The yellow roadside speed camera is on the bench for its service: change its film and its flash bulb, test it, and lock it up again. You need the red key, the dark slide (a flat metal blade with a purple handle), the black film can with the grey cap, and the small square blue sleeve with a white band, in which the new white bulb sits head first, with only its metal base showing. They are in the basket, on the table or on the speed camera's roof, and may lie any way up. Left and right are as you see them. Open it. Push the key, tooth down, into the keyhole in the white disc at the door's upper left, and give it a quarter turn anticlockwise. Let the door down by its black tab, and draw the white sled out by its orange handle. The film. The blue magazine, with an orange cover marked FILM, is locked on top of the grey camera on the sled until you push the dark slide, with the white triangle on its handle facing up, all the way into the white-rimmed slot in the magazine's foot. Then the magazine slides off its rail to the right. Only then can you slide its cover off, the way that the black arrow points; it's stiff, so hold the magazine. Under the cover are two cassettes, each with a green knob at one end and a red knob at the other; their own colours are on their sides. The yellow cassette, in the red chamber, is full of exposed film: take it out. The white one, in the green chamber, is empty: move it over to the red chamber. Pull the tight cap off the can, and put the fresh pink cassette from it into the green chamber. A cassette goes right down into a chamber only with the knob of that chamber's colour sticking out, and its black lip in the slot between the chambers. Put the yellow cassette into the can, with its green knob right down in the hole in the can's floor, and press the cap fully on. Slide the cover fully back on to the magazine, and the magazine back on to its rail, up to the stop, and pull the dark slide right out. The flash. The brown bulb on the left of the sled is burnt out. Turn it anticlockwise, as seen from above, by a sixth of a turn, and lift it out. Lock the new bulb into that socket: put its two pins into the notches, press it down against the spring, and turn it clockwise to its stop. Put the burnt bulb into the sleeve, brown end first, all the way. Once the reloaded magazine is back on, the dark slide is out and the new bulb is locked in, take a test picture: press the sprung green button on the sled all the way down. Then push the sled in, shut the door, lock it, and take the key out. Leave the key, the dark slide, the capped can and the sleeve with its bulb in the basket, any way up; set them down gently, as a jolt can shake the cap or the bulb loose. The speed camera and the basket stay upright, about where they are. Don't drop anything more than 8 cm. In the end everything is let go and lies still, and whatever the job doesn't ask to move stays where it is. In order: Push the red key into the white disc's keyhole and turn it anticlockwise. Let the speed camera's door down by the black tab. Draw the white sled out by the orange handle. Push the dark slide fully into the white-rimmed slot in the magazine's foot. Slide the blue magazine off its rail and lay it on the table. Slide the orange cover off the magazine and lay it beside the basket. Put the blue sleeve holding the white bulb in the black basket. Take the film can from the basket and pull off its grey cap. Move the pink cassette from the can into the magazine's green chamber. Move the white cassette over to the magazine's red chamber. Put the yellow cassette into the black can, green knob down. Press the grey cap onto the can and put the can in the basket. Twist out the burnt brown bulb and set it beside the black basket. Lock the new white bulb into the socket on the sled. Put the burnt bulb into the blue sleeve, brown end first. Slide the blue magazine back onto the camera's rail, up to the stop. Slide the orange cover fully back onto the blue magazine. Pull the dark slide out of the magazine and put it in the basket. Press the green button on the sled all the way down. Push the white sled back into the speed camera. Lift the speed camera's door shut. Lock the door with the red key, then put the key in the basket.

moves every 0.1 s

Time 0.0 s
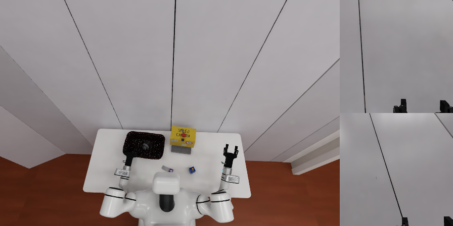C559 R607793367520455587596529492062e578780285 L438820377518480596598514485062e426785287

R493503501498500499500
R486506502495499499500
R469512506489498498483e542475524
R461511509486497496483
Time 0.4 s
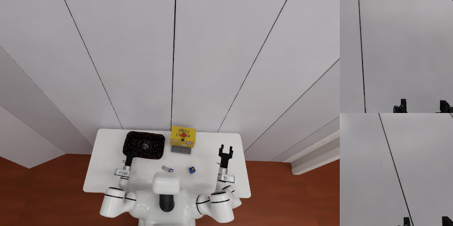C559 R598798369519466592596525489052e587774290 L438820377518480596598514485062e426785287

R451513510482495496489
R447514510480495496500
R447508510478494495500
R448506510476493494500
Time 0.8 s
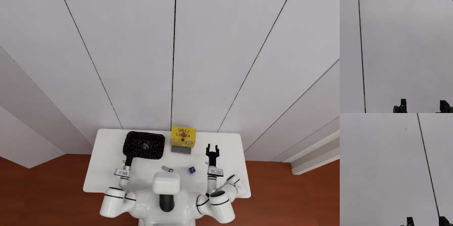C559 R576805373511497599598515490046e593764303 L438820377518480596598514485062e426785287

R450502510476492494500e508466532
R450502510476492494500e503466531
R450502509476491495500
R448502508476490495500
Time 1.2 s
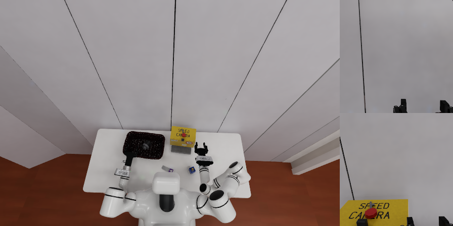C559 R555807377500533594600505498046e594749316 L438820377518480596598514485062e426785287

R451499507477489494500
R453497506477488494500
R461489505477488495500
R468481504478488495500
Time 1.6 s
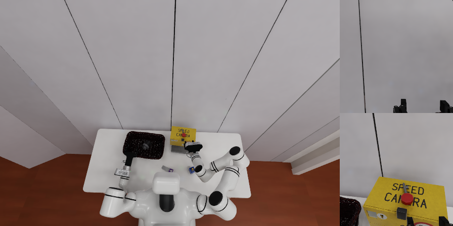C559 R537806378489565575599500515046e589726327 L438820377518480596598514485062e426785287

R481480504485492497500
R488483505491495499500
R496493502496498499500
R498495503
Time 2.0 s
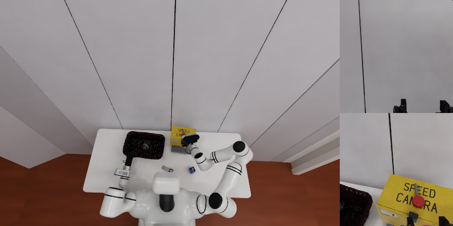C559 R532801380486573566598500521046e587709328 L438820377518480596598514485062e426785287

hold
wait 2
R497507511
R496514522
R494521530499499500500
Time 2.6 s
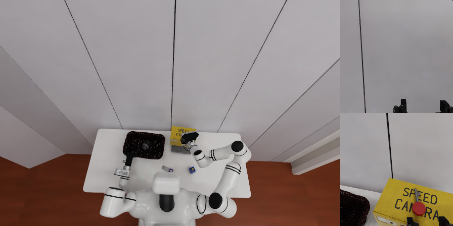C559 R532804387486573567598500521046e586712329 L438820377518480596598514485062e426785287

R493526533
R493523524
R494520513
R496512505
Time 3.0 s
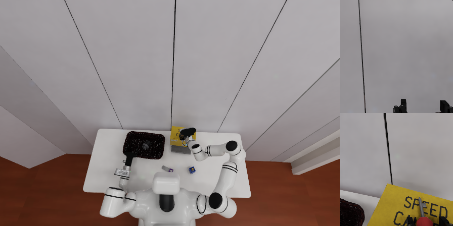C559 R530812396485574566598501521046e582717331 L438820377518480596598514485062e426785287

R499505500
hold
hold
hold
R501503500
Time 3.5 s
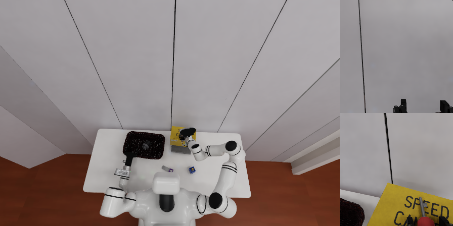C559 R530813396485574566598501522046e582718331 L438820377518480596598514485062e426785287

R501504500
R501503500
hold
hold
hold
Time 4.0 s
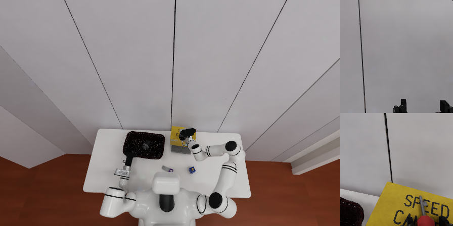C559 R530814396485574566598500522046e582718331 L438820377518480596598514485062e426785287

R500500500500500500460
R500500500500499500460
R500500500500499500467
R501500500500500500473
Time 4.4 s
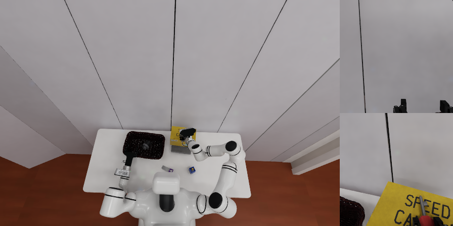C559 R529814396484574566597501522027e582718331 L438820377518480596598514485062e426785287

R501500500500500500473
R501500500500500500473
hold
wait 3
R499493500
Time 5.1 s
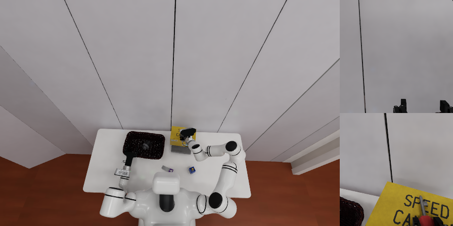C559 R530814396485574565598501522027e582718331 L438820377518480596598514485062e426785287

R499486500
R490475494504500503490
R481469486506499505490
R471470474508498508490
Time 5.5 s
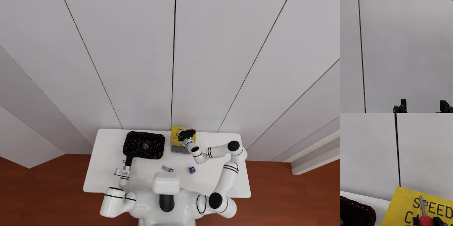C559 R524804391480569569597505523027e584717330 L438820377518480596598514485062e426785287

R467470470510499512490
R468482468508500518490
R475491473506502522490
R483503476502504527490
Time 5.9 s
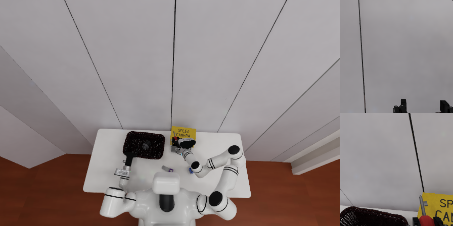C559 R512797380465552577593529523027e588731326 L438820377518480596598514485062e426785287

R487509478499504531490
R491514479497503532490
R491513480497502532490
R493515481495500531490
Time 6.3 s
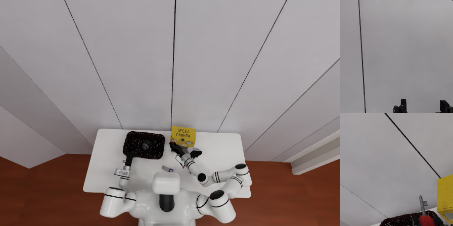C559 R507800373447532578569570518027e599752309 L438820377518480596598514485062e426785287

R493516481494499531490e512535450
R502521490494501529490
R502517494497500516490
R504520496496501517490
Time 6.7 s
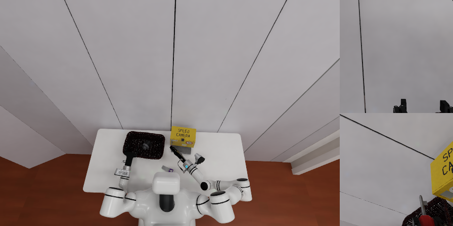C559 R508808369439516577538592511027e600763296 L438820377518480596598514485062e426785287

R511527504493503527490
R509523503496501517490
R507521504496501519490
R508519509495502519490
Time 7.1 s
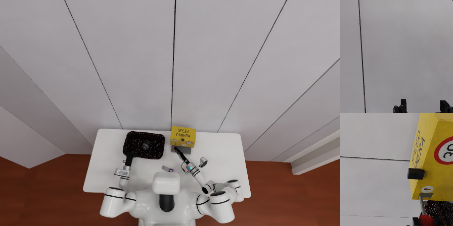C559 R515820371439504579508600500027e591770295 L438820377518480596598514485062e426785287

R503514509499501511490
R497502505500499506490
R496499501
R497497500
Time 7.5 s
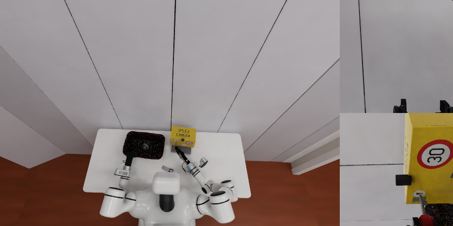C559 R515822373439500579501600500027e584774296 L438820377518480596598514485062e426785287

hold
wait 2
R497498502
R496497503500500501490
R498497505
